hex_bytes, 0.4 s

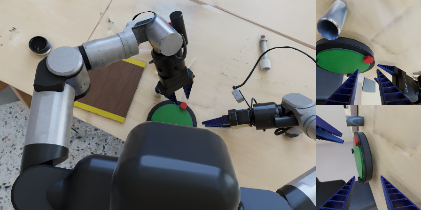R 172 935 138, -94 34 0, 34 94 0, 56. L 82 893 216, 24 88 -40, 87 -1 50, 40. Camera 983, 0 98 22, 100 0 0

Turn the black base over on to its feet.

7FF7E89667FD8057FA7549C06366BC7CB8447E1042
